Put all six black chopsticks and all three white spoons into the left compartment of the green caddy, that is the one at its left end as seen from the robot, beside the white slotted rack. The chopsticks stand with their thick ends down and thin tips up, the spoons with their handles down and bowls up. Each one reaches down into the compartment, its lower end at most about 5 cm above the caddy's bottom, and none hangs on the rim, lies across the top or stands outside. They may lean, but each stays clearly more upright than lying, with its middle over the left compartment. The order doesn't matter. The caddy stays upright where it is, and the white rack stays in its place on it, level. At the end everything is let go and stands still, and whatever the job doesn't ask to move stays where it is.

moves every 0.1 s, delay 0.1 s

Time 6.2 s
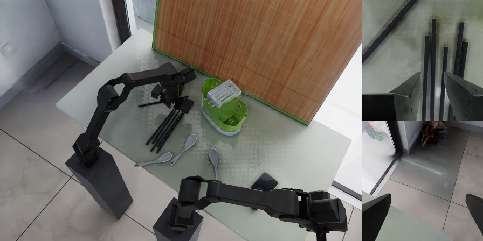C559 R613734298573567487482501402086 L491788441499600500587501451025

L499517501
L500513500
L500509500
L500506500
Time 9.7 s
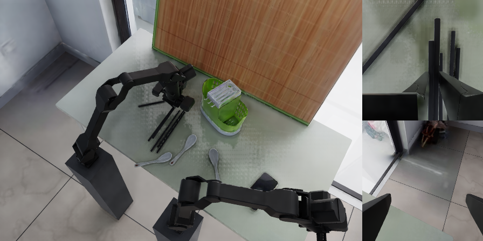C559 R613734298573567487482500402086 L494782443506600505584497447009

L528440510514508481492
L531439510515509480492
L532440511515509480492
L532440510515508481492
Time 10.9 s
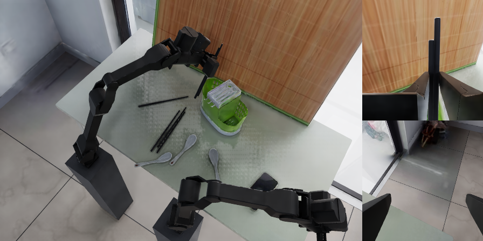C559 R613734298573567487482500402086 L536715455579543543552489415009

L530479506515503484492
L518489504510502489492
L511492502507501493492
L504496501503500497492
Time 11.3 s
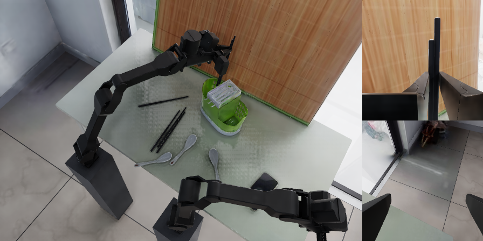C559 R613734298573567487482500402086 L547708457587518545546495412009

L501498500
hold
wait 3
L500505500500500500506
L500511500
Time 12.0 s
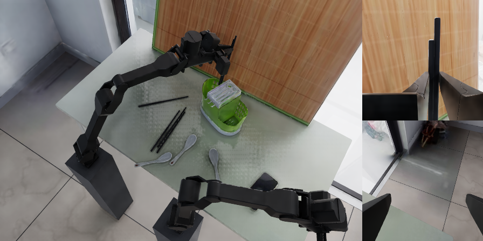C559 R613734298573567487482500402086 L548708457588516545546496411009

L502526500
L503536500
L503542500
L503544499
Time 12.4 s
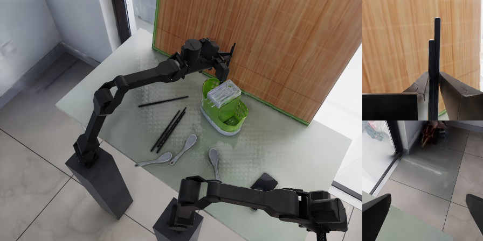C559 R613734298573567487482500402086 L548719457588516545546496411009

L502542498
L502538499
L503532499
L502525500
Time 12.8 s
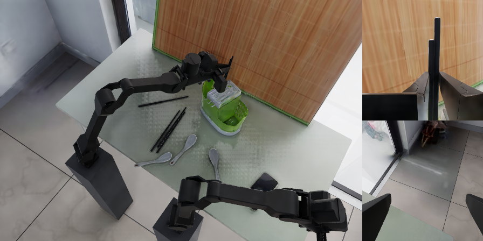C559 R613734298573567487482500402086 L548735456588516545546496411009

L501517499
L500510500
L500505500
hold
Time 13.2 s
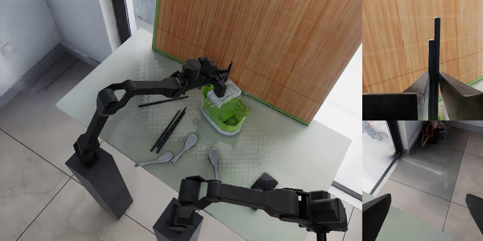C559 R613734298573567487482500402086 L549741456588516545546496411009

hold
hold
L500500500500500500514
L500500500500500500511
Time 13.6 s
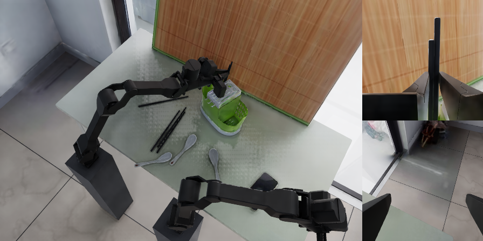C559 R613734298573567487482500402086 L549741456588516545546496411011

L500501500500500500506
hold
hold
hold
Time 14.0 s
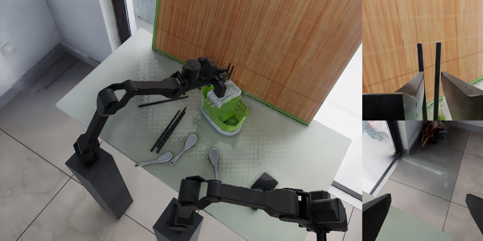C559 R613734298573567487482500402086 L549741456588516545546496411019

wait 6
L495498498
L490494495
L477493490495500505500
L466494486490500510500
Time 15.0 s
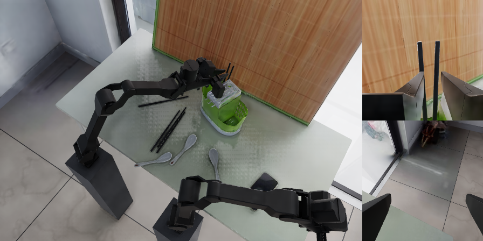C559 R613734298573567487482500402086 L546740455588518545546496411019

L462504483483498517500
L462513485478496521500
L458524484475495524500
L454529484474494525500
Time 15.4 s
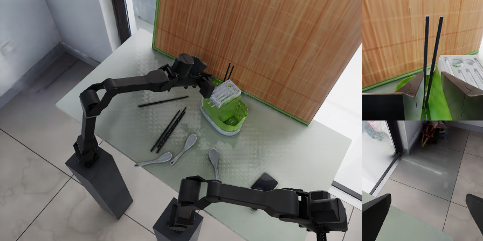C559 R613734298573567487482500402086 L531742449578548540552487416019

L453538484475493525500
L453545484476492524500
L457550486476490524500
L461549487476489525500
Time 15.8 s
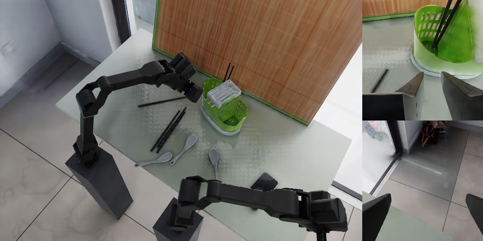C559 R613734298573567487482500402086 L512757442551582525567480428019

L465548487478489525500
L467546487479489524500
L475541489484491519500
L481538492488493515500
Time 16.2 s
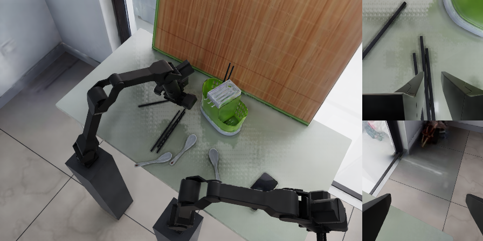C559 R613734298573567487482500402086 L498776437518598503583486445019

L490527496493496508500
L495518498497498504500
L499507499
L500502500
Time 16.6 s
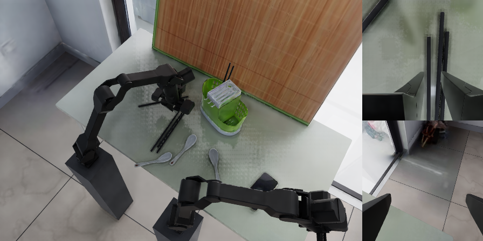C559 R613734298573567487482500402086 L494786436508600495587491451019

hold
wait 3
L500508500
L499516501
L499518501
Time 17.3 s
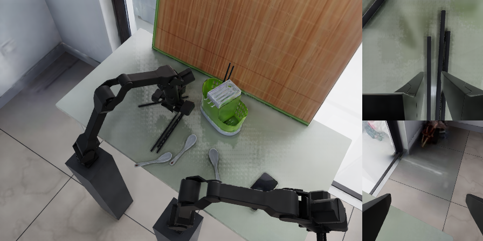C559 R613734298573567487482500402086 L494788435508600495587491451019

L499516501
L500512500
L500509500
L501506500
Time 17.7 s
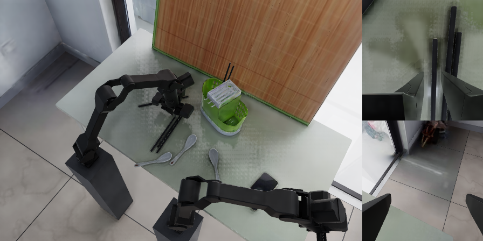C559 R613734298573567487482500402086 L493794436507600495587491451019

L500505500
L500503500
hold
hold
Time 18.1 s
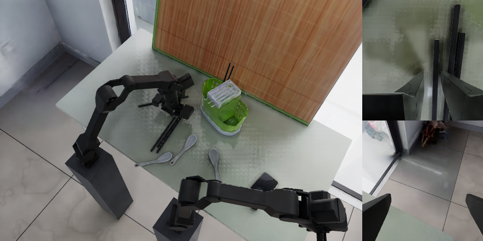C559 R613734298573567487482500402086 L493795436507600495587491451019

hold
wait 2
L500500500500500500481
L501500499500500500481
L500500500500500500494
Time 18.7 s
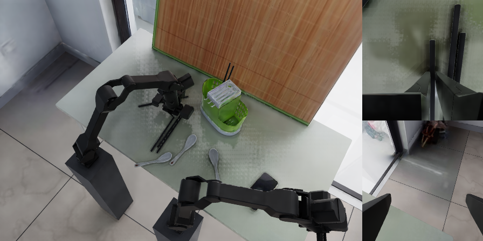C559 R613734298573567487482500402086 L493795436507600495587491451005

L499501500
L501496500
L501491501
L504478502502501497497
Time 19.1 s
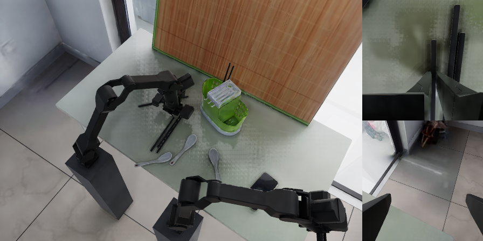C559 R613734298573567487482500402086 L493795436507600494587491451004

L506467503503502496497
L514453505507504491497
L520445507510506487497
L526437510514508483497
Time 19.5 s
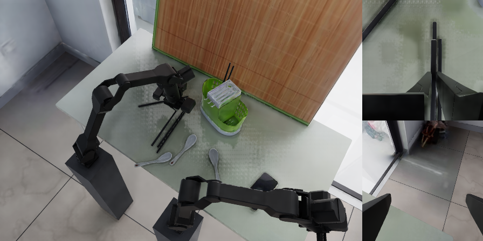C559 R613734298573567487482500402086 L497781437515599500584487447004

L531433512517509481497
L533431512518509480497
L533431513519508479497
L532431512519508479497
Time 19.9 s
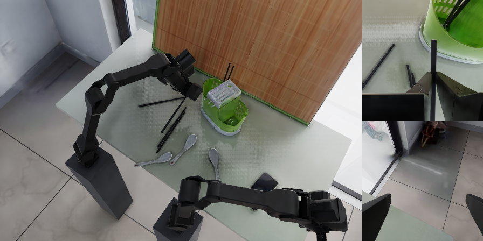C559 R613734298573567487482500402086 L510755442542589518572480434004

L532431511520508480497
L535432513521507479497
L538435515523506478497
L544442518524506477497
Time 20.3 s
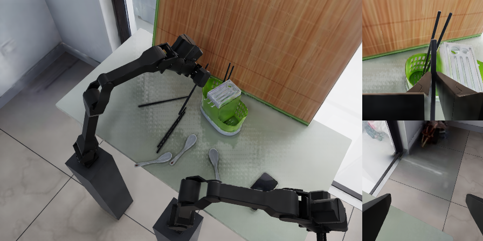C559 R613734298573567487482500402086 L524728448568565535558481421004

L547448520525505476497
L541463517522504479497
L533474514519502482497
L521486510512501489497
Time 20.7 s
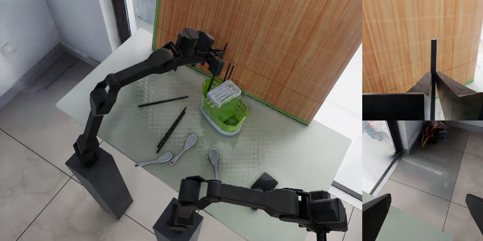C559 R613734298573567487482500402086 L542710456585528545549492413004

L513493506507500493497
L505496502503500497497
L502498500
L500500499
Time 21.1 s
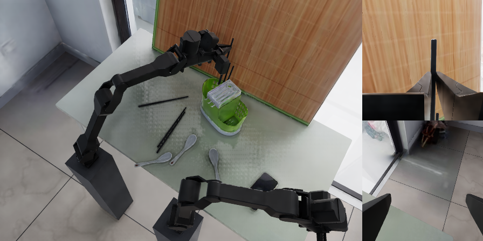C559 R613734298573567487482500402086 L547707458587516547548496412004

L500500500
hold
hold
hold
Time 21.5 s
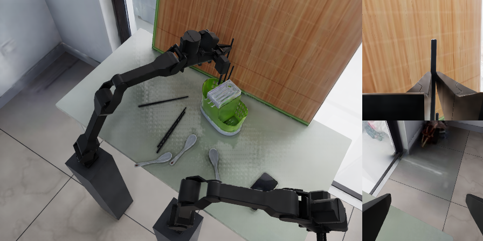C559 R613734298573567487482500402086 L547707458587516546548496412004

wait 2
L500506500500500500506
L500512500
L501526501
L502536501
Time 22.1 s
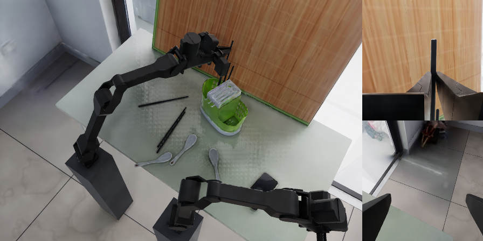C559 R613734298573567487482500402086 L547711458587517546548496412004

L502542501
L501544501
L501541501
L502539500
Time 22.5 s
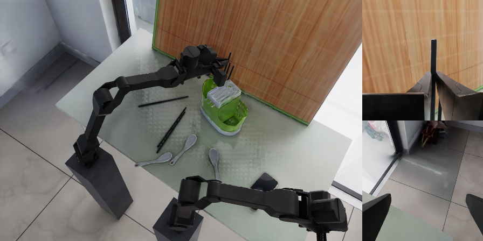C559 R613734298573567487482500402086 L547727458587517546548496412004

L501531500
L501524500
L500515501
L501510500
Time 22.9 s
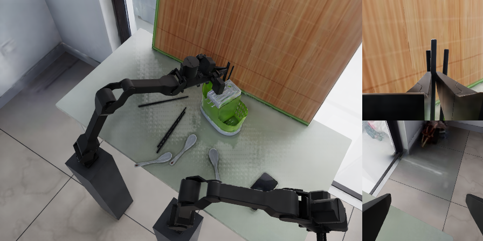C559 R613734298573567487482500402086 L547739458587517546548496412004

L500504500
hold
hold
hold
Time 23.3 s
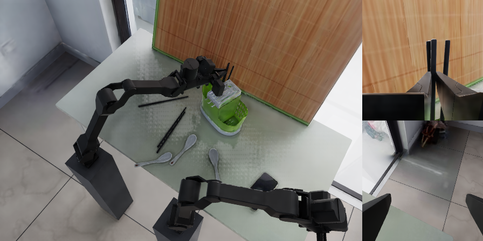C559 R613734298573567487482500402086 L547741458587517546548496412004

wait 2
L500500500500500500514
L500501500500500500511
L500501500500500500506
hold
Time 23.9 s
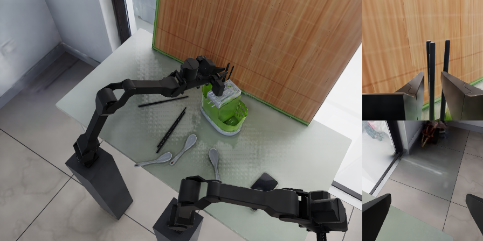C559 R613734298573567487482500402086 L547741458587516546548496412015

hold
hold
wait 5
L495496497
L489494495
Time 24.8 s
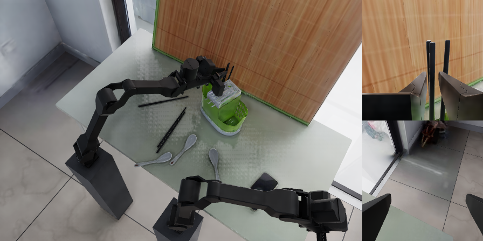C559 R613734298573567487482500402086 L546741458587516546548496412013

L474499493499500508500
L461503492498500516500
L453515496495501527500
L452527500493502534500
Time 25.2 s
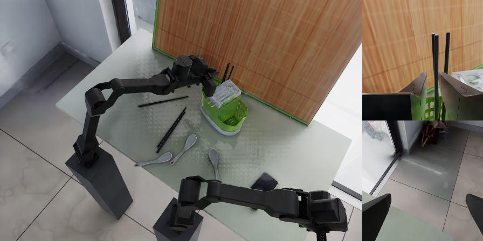C559 R613734298573567487482500402086 L535740455584530546548502412013

L449538505490503537500
L447543506488504536500
L451548509485506535500
L457552512483507534500
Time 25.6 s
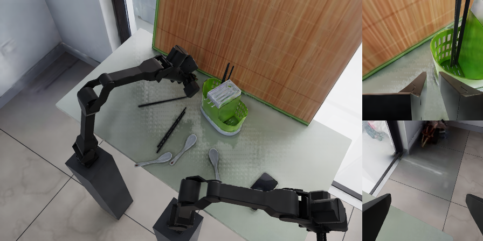C559 R613734298573567487482500402086 L514755457560572534540510409013

L465550511480508531500
L470547508478508529500
L479544504481506523500
L486541503486505516500
